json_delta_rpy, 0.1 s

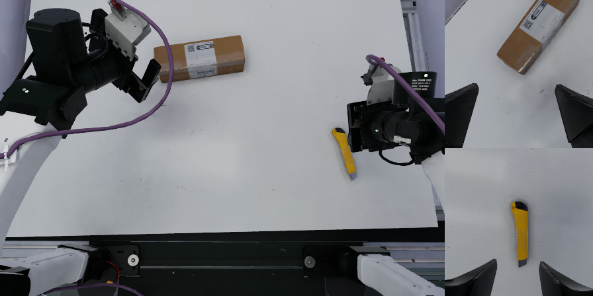R 289 -313 125, 36 0 -93, 16 -98 6, 49. L 438 173 197, 68 -48 -56, -66 -73 -17, 95. Camera 144 0 749, 19 0 -98, 0 -100 0

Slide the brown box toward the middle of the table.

{"right": {"position": {"x": -3.6, "y": -2.1, "z": -10.0}, "rotation": {"roll": -0.1, "pitch": 2.8, "yaw": 0.3}, "grip": 0.50}, "left": {"position": {"x": 5.0, "y": -4.9, "z": -8.2}, "rotation": {"roll": 0.5, "pitch": 0.9, "yaw": -2.6}}}
